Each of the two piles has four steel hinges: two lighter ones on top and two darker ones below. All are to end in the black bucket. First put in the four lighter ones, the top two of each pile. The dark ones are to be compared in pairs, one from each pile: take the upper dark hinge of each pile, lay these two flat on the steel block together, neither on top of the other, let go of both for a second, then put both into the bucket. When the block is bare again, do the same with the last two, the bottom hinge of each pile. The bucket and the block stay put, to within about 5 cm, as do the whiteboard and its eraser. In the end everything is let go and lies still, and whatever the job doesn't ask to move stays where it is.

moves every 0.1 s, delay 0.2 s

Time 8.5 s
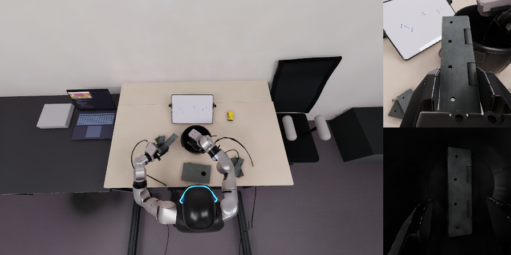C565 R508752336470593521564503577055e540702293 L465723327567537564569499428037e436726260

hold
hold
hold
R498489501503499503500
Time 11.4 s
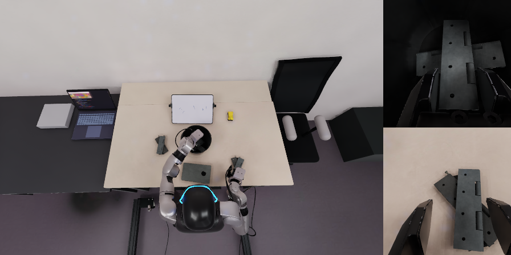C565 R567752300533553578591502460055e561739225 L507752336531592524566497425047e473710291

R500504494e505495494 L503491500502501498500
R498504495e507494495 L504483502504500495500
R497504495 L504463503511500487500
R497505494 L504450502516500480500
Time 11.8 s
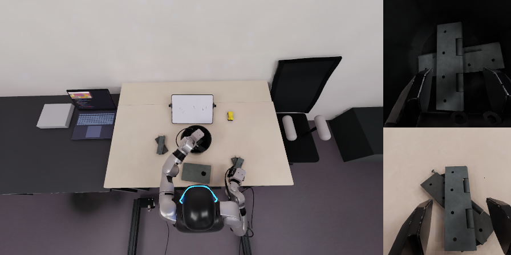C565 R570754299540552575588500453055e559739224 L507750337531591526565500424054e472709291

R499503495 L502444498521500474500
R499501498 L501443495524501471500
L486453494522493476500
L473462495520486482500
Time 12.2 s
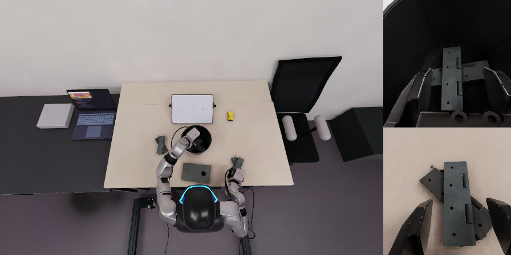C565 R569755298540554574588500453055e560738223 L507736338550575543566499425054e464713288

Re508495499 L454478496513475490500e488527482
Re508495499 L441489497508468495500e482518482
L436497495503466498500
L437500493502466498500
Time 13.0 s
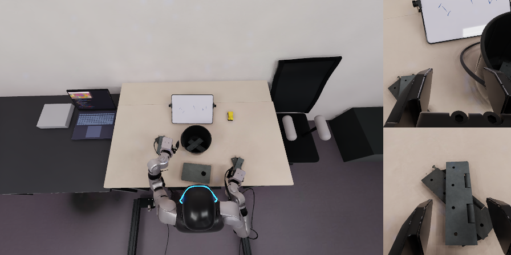C565 R569755298539554575588501453055e562737223 L472728336520552583597499478054e451730274

Re508495500 L464549502
L466550503
L471539503501501501500
L477529502
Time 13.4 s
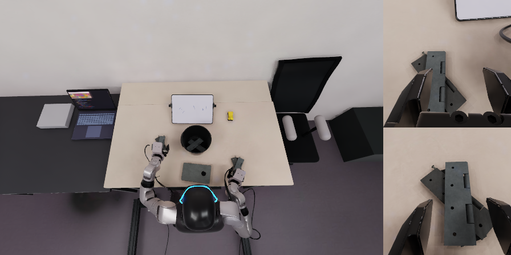C565 R569755298539554575588500453055e563736223 L456745335513554583599499485054e441732260

L488515501
L493509499
L497504498
L497503497
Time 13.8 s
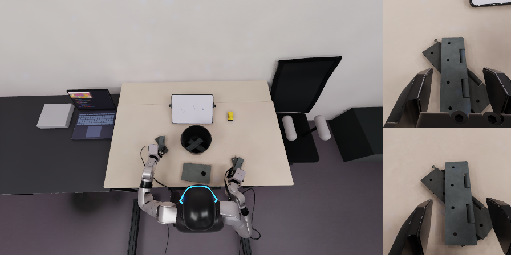C565 R569755298539554575588501453055e564736223 L449754337514553584599499484054e439732255

L497503497
L497503497
L499501498
hold
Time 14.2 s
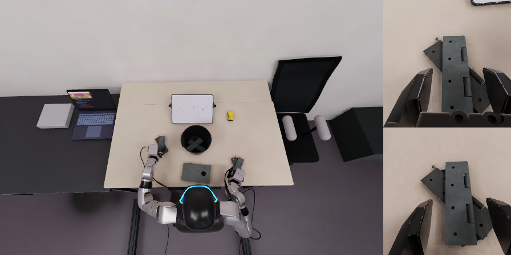C565 R569755298539554575588501453055e564736223 L449754336513553584599500484054e439732255

hold
hold
hold
hold
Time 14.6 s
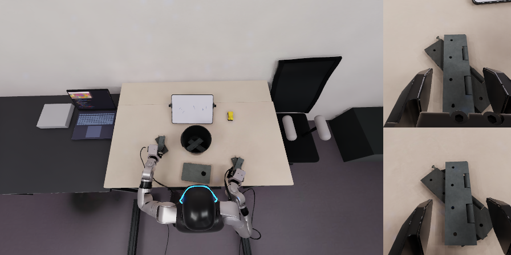C565 R569755298539554575588501453055e564736223 L449754336513553584599500485054e439732255

R500509500 L500510499
R500519500 L500520499
R501522500 L499524500
R501520501 L498523500
R500512501 L498514501
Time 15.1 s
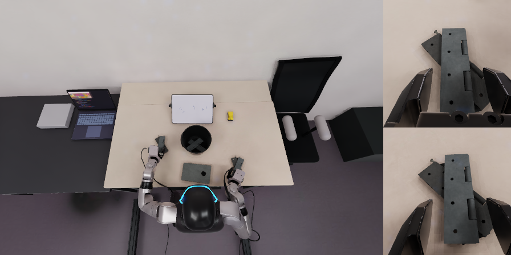C565 R569759297539555574588501453055e562736222 L449759335513553583599499485054e439733254

R500505501 L499506501
R499502500
R499502499
R499502499499500500464 L501500500500500500465
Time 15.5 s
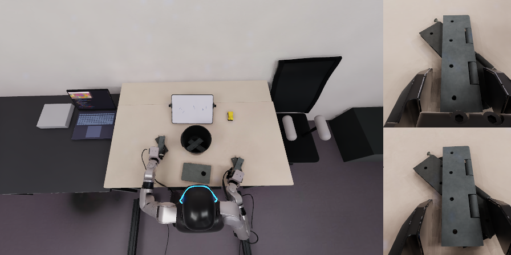C565 R569763298540553575588501453055e561736221 L449763335513554584599499485054e441735253

R499502499499500500465 L500500500500500500465
R498502499499499500478 L500500500500500500478
R498502500499499500484 L500500500500500500483
R498502500499499500484 L500500501500500500483
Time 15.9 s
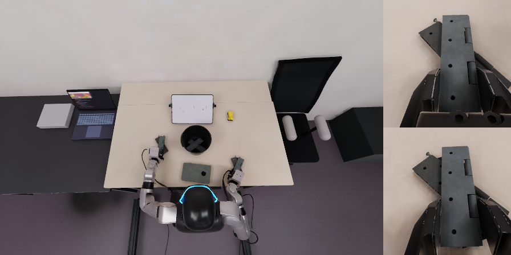C565 R570763298540553574588501452037e561736221 L449763335513553583599499485037e441735253

R498502500499499500484 L500500500500500500483
hold
hold
R500495500 L500494500
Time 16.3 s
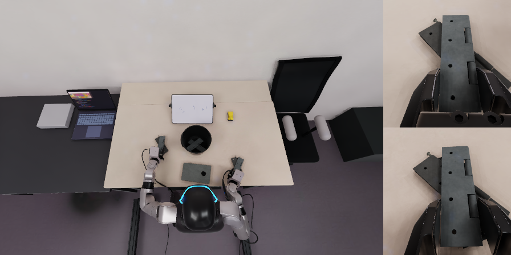C565 R570763298540553575588500452037e561736221 L449763335513553584599500485037e441735253

R500490500 L501487500
R496478506501493500490 L508469497502508499490
R495466512503487499490 L515452495505515498490
R490458522507478499490 L525438491509525497490
R485457529508471500490 L534437486509532495490
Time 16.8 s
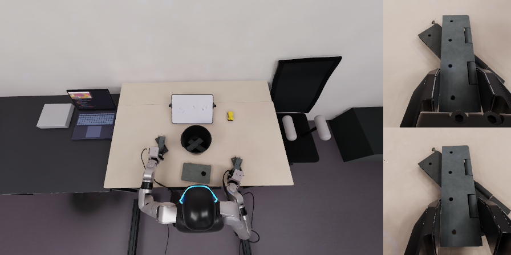C565 R568761298535556575591499459037e564735222 L450758334516554582598500480037e439732253

R482459532508467501490e538469520 L536436484509535494490
R482459533508466501490e534467523 L536436484509535492490
R484460533509467503490 L529446488509527493490
R485457534510467504490 L520460491506520494490
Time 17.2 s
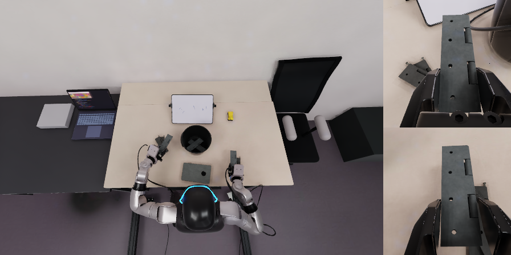C565 R562749306504553584600499496037e576727228 L460738330548547574584499446037e432724253

R486457534510467503490 L509478495504510496490
R487455535510467502490 L502486499503504497490
R487456534510468503490 L500494500
R488459532508468504490 L499494501
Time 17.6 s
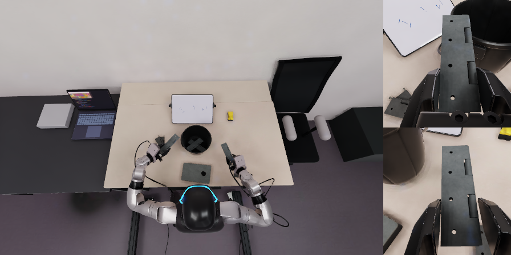C565 R554739316464548580592503540037e583717239 L467726327566539564570499428037e431719255

R492468525507476503490 L499494502
R497475519506483502490 L499494501
R500485510505492501490 L498495501
R503484508506497500490 L499496501
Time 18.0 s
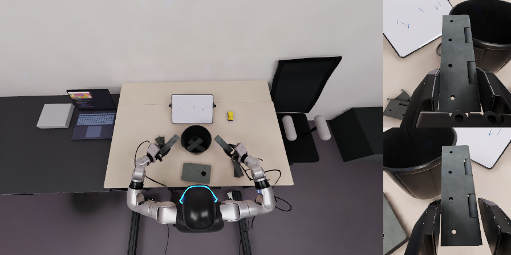C565 R548729325435542563571506570037e585711252 L467726326567538563569499428037e431719255

R502484506507500499490 L499498501
R502482507508500499490
R502481508508501499490
R502480508508501500490
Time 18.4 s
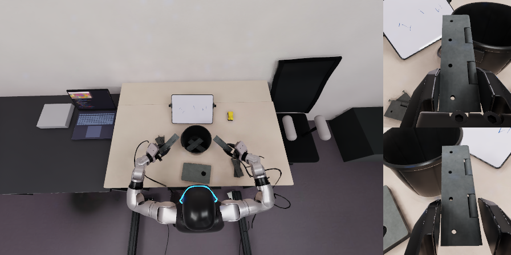C565 R548730325431543558567508574037e584710254 L467725327567537564569499428037e431719255

R502484506507501500490
R501489504504500500490
R501494502
R500498501
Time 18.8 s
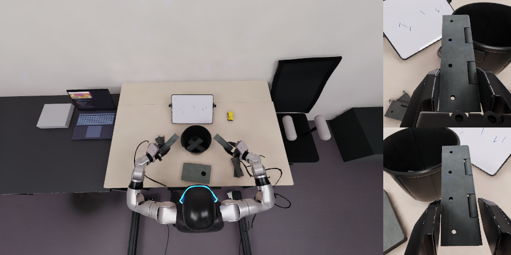C565 R549726327432540561567503574037e584710255 L467725327567537564569499428037e431719255

hold
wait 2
R490501501499501499490
R481501503498502499490
R459501505496503497490
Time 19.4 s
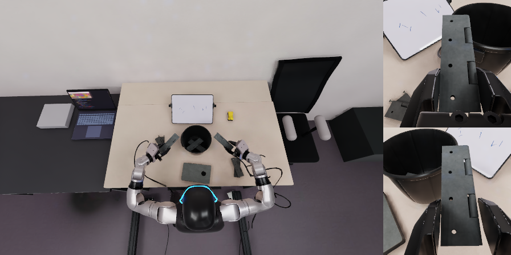C565 R549725328432540562568502573037e584710256 L467725327567537564569499428037e431719255

R444503507494505495490
R434506506492505493490
R434510506490506491490
R443518505486505488490
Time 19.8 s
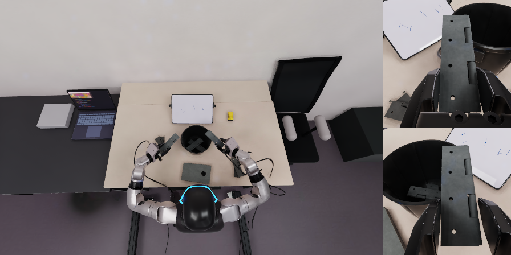C565 R533722331436542564571501570037e580711265 L467725327567537564569499428037e431719255

R453521505484505486490
R475533505478504480490
R487541503474502476490
R498547504473502475490
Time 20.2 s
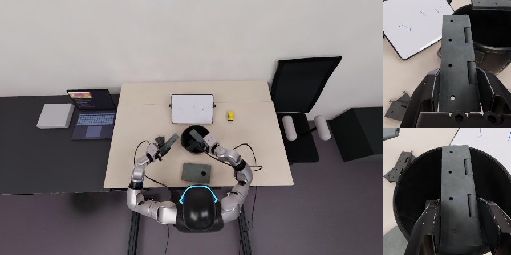C565 R512725334445558560574502567037e564712283 L467725327567537564569499428037e431719255

R499550503474501477490
R503546504480501480490e466476511
R507541505486502483490e470480507
R507529505492502488490
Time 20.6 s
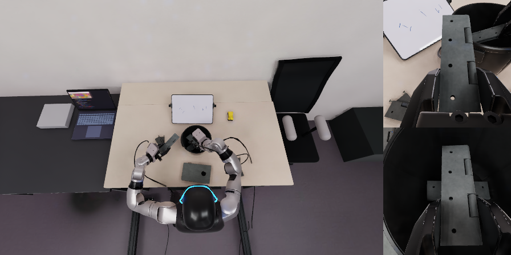C565 R507739335462585537575504566037e550704291 L467725327567537564569499428037e431719255

R505520504495501492490
R504509504499500495490
R503503504501499496490
R501499503502499497520
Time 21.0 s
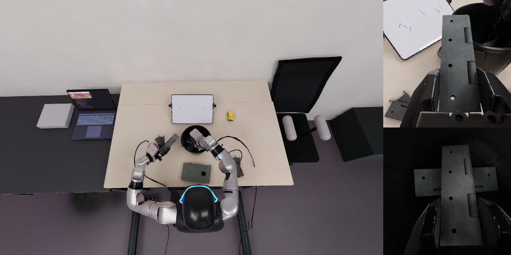C565 R508749335473593527576504564037e543700293 L467725327567537564569499428037e431719255

R501498502502499497520
R500498502502499498514
R500498501
hold
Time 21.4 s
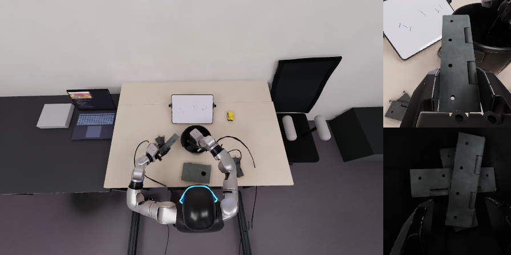C565 R509750336474593527576503564054e542700293 L467725327567537564569499428037e431719255

hold
hold
hold
hold
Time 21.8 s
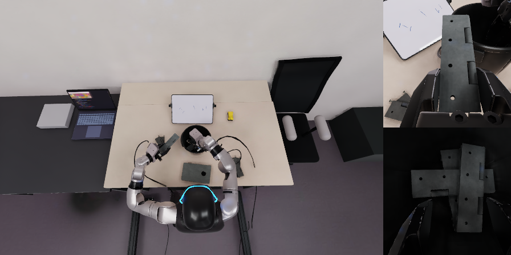C565 R509749336474593528576502565055e542699293 L467725327567537564569499428037e431719255

R499491502503500502500
R497481504506500505500
R494464503514500514500 L509500501499499501490
R493454500520499520500 L518500503498498502490
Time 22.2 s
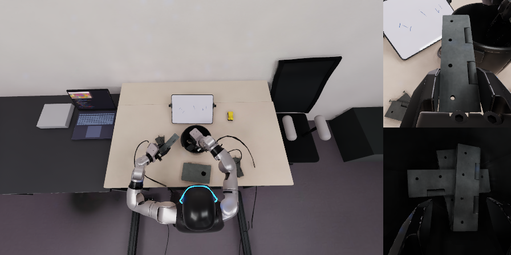C565 R509748337475592531576499565055e544700292 L467725327567537564569499428037e431719256

R495448495525498525500 L539501505496497504490
R492444493529497527500 L554504507494496505490
R507454485525500522500 L564507506492496506490
R519464478520502517500 L564510506491495508490
